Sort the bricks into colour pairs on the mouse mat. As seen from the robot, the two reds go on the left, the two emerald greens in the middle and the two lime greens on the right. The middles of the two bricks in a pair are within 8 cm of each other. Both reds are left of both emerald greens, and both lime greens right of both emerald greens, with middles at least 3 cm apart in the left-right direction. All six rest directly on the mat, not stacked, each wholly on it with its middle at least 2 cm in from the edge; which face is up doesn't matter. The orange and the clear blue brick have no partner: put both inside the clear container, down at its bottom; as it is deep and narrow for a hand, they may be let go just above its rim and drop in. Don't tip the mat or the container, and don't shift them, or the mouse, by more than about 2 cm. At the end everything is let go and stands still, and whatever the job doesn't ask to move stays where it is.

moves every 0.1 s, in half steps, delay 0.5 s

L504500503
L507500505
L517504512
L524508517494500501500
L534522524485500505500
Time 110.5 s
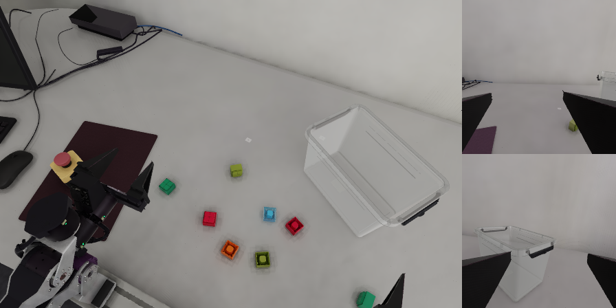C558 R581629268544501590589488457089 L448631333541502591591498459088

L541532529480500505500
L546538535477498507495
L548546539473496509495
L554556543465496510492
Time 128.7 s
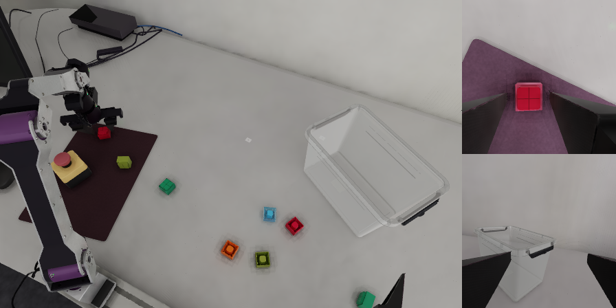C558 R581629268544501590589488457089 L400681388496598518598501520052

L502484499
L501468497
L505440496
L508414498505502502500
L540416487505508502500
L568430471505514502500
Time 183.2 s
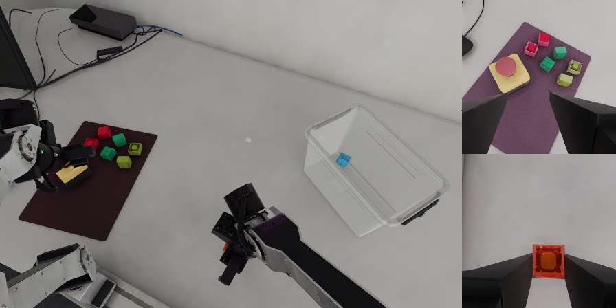C558 R500671295471594517551500586030 L403649340485587548596501529052

R503496505
R502496504
hold
hold
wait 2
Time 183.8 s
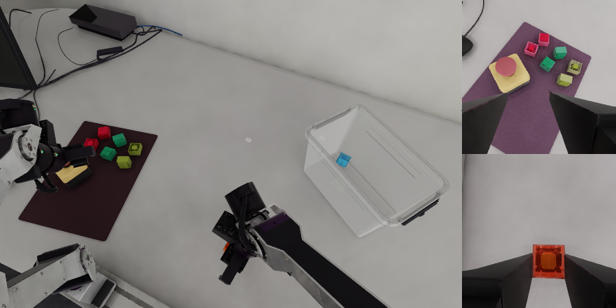C558 R500670295471594517551500586030 L403649340485587548596501529052

R513488505500506500490
R527476509500510500490
R552450519505520502490
R569430527508530503490
R590410534511544504490
R601398538513552505490
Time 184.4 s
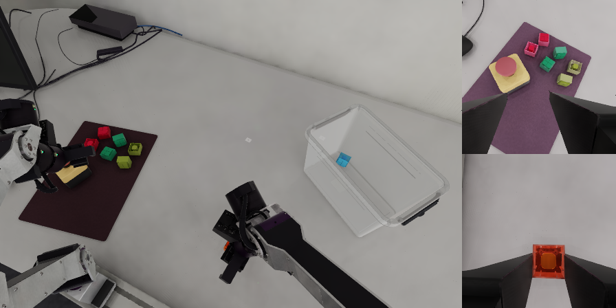C558 R500670295471594517552500586030 L403649340485587548596501529052

R613398541516558506490
R618404543516560506490
R627420543516564506490
R630430544515566504490
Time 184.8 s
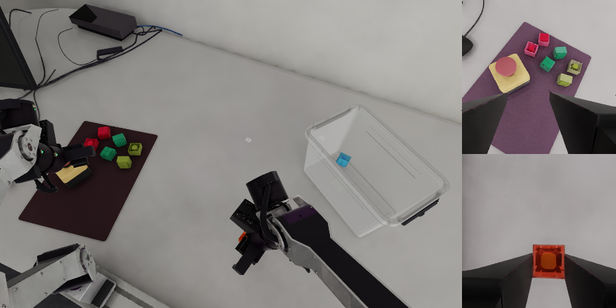C558 R511661298473594523564499577030 L403649340485587548596501529052

R636446543515564504490
R640458546515562504490
R643478544512558503490
R641490547511554504490
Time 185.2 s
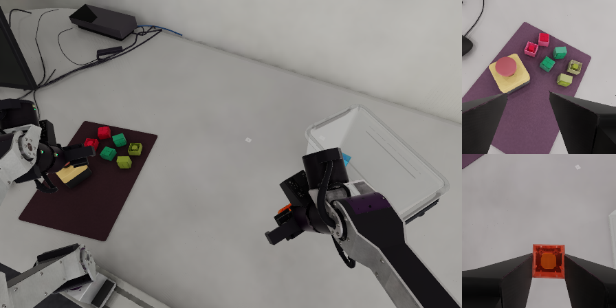C558 R532643306483590540588497547030 L403649340485587548596501529052

R621506539506544504490
R605512534505534502490
R574514524504522503490
R555510518503516501490
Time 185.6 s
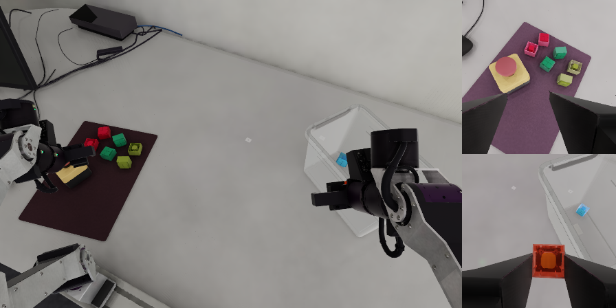C558 R558633314500585552600497505030 L403649340485587548596501529052

R533506513503510501490
R522504509501506502490
R512506506500504500524
R504506505500502500524
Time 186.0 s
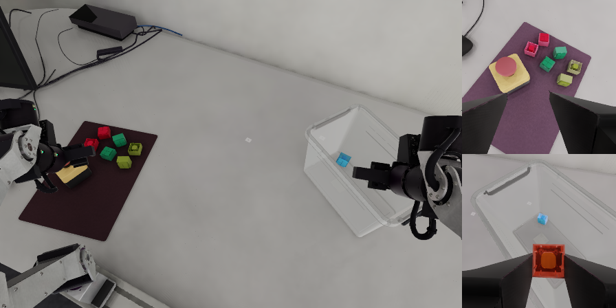C558 R579633321513583555598499479030 L403649340485587548596501529052

R499506503500502500521
R498504501
R498504501
R498504501
